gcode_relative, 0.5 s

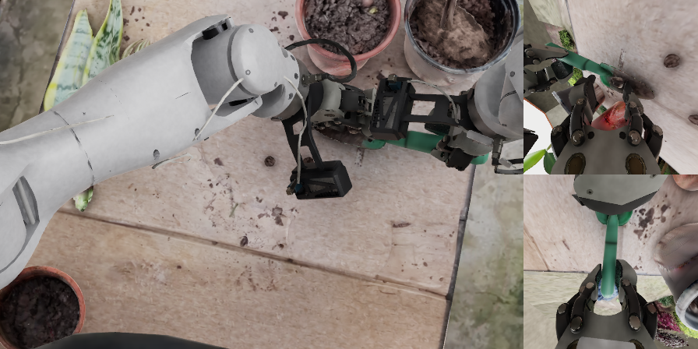R 486 -167 59, -8 19 -98, 100 2 -7, 23. L 494 -58 44, 12 -64 -76, -15 75 -65, 45. Camera 202 -6 1024, 19 5 -98, 25 -97 0

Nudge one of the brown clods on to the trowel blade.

T1 G91 G1 X-29.7 Y-16.9 Z8.6 A2.5 B-0.2 C0.0 S0.0
T2 G91 G1 X-27.0 Y45.0 Z5.8 A0.3 B0.0 C-5.3 S45.0
